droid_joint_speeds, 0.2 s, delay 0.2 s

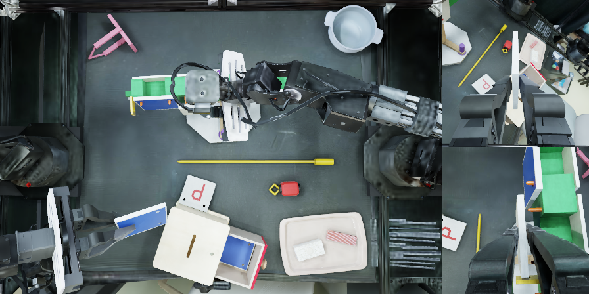R joints -18 3 2 20 43 -29, 106 40 261, -3 70 -71, 100 5 1, 7. L joints -41 -32 25 39 61 95, -103 151 348, 4 -78 -62, -82 -38 43, 7. Camera 4 -9 862, 4 1 -100, 0 -100 -1

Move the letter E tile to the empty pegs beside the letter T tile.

[0.00, 0.00, 0.00, 0.00, -0.01, 0.00, 1.00, 0.00, 0.00, 0.00, 0.00, 0.00, 0.00, 1.00]
